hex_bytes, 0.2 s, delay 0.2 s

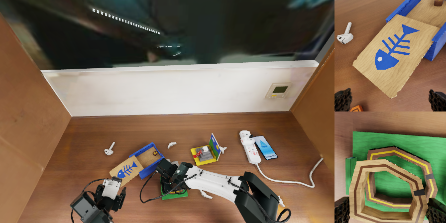R 1 815 282, -15 97 20, 97 11 21, 69. L -252 745 255, 7 56 82, 94 25 -25, 72. Camera 882, -2 72 69, 100 3 0

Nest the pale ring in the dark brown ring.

7D57E98458337D484255D78E72283D87F6DD6D52D0
